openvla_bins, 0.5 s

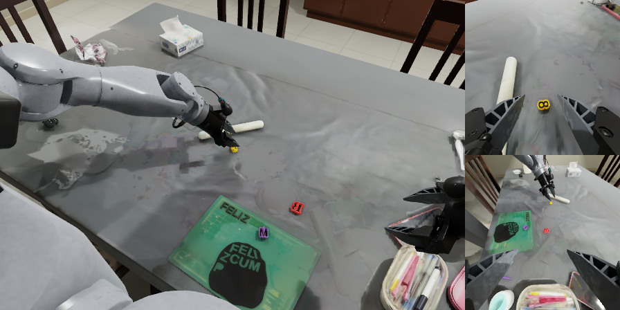R 307 107 549, -52 10 85, 68 -55 48, 82. L 4 -48 930, 63 40 67, 21 75 -63, 55. Camera 714, 0 -65 -76

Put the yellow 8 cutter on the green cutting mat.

128 128 128 128 128 128 255 127 142 143 128 122 121 31
